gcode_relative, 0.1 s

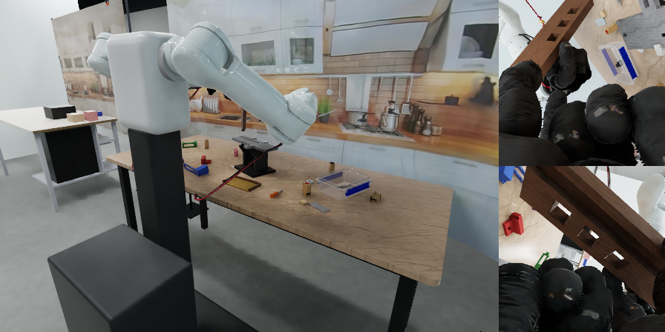R 405 -39 319, -70 71 11, -62 -67 40, 49, tips -20 -118 197, -19 -181 195, 6 -121 123, 17 -127 123, 27 -118 106. L 456 64 370, -69 -69 -23, 72 -66 -21, 25, tips -4 118 196, -11 157 199, 3 115 136, 20 117 137, 34 114 113. Camera -528 -766 485, 75 57 -34, 60 -80 0

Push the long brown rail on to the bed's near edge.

T1 G91 G1 X-0.4 Y3.8 Z0.3 A0.4 B0.2 C0.1 S0.8
T2 G91 G1 X-0.1 Y-3.4 Z-0.6 A-0.9 B0.1 C0.1 S23.7
